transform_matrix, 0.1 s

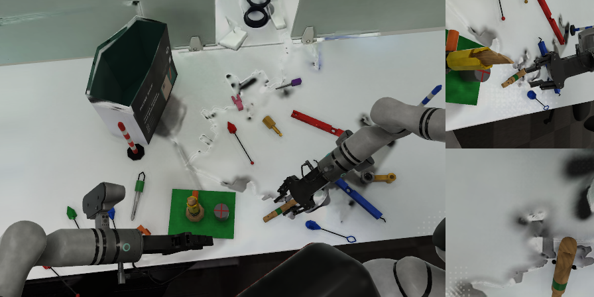R 226 -200 59, 4 70 -71, -100 5 0, 31. L 240 21 222, -35 -71 -61, -26 -55 79, 30. Camera 124 49 1017, 30 -20 -93, -57 -82 0
right matrix: -0.030 -0.999 0.037 0.226 -0.711 0.047 0.701 -0.200 -0.702 -0.005 -0.712 0.059; gripper: 0.031
left matrix: 0.899 -0.265 -0.349 0.240 -0.438 -0.553 -0.709 0.021 -0.005 0.790 -0.613 0.222; gripper: 0.030

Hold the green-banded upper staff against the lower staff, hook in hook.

right matrix: -0.036 -0.999 0.036 0.225 -0.702 0.051 0.710 -0.204 -0.711 0.000 -0.703 0.044; gripper: 0.030
left matrix: 0.899 -0.265 -0.348 0.241 -0.437 -0.553 -0.709 0.021 -0.004 0.790 -0.613 0.222; gripper: 0.031
